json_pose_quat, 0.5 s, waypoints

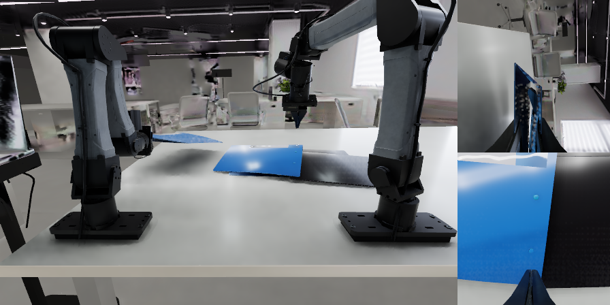R 332 -185 173, 31 -7 -95, -19 -98 1, 1. L 388 356 118, 98 17 -14, 16 -8 98, 13. Camera -408 8 307, 95 5 -30, 4 -100 -3
{"right": {"position": [0.332, -0.185, 0.173], "rotation": [0.020, 0.982, -0.094, 0.162], "gripper": 0.001}, "left": {"position": [0.388, 0.356, 0.118], "rotation": [0.394, 0.518, 0.550, 0.523], "gripper": 0.013}}

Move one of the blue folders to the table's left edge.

{"right": {"gripper": 0.000}, "left": {"position": [0.370, 0.399, 0.074], "rotation": [0.303, 0.465, 0.633, 0.540], "gripper": 0.000}}
